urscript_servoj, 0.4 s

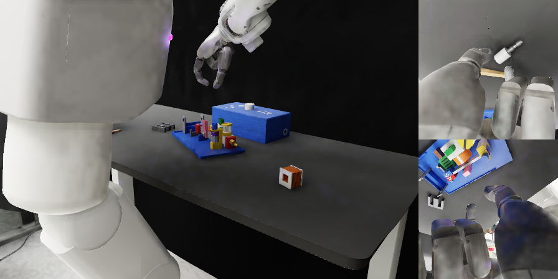R joints 131 -37 -59 115 -121 -19 12, 339 -64 202, 16 8 -98, -16 -98 -10, 28, tips -42 -81 195, -39 -115 195, -19 -80 97, 0 -82 92, 20 -87 81. L joints 154 -100 -102 96 -136 -15 15, 260 377 25, -3 -6 -100, 93 -37 -1, 32, tips -44 80 196, -42 119 197, -17 78 100, 1 80 93, 21 82 84. Camera -416 -699 347, 73 62 -30, 65 -76 0
servoj([2.2807, -0.6483, -1.0235, 2.0134, -2.1171, -0.3368, 0.2141]) # right
rq_move(180) # right
set_thumb([-0.042, -0.081, 0.195]) # right
set_index([-0.039, -0.115, 0.195]) # right
set_middle([-0.019, -0.080, 0.097]) # right
set_ring([0.000, -0.082, 0.092]) # right
set_little([0.020, -0.087, 0.081]) # right
servoj([2.6801, -1.7533, -1.7806, 1.6831, -2.3795, -0.2619, 0.2609]) # left
rq_move(171) # left
set_thumb([-0.044, 0.080, 0.196]) # left
set_index([-0.042, 0.119, 0.197]) # left
set_middle([-0.017, 0.078, 0.100]) # left
set_ring([0.001, 0.080, 0.093]) # left
set_little([0.021, 0.082, 0.084]) # left

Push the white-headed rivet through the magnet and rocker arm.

rq_move(176) # right
set_index([-0.038, -0.114, 0.195]) # right
set_middle([-0.019, -0.080, 0.096]) # right
set_little([0.020, -0.088, 0.081]) # right
servoj([2.7563, -1.8286, -1.8220, 1.6444, -2.4355, -0.2412, 0.2940]) # left
rq_move(191) # left
set_thumb([-0.043, 0.082, 0.196]) # left
set_index([-0.041, 0.119, 0.197]) # left
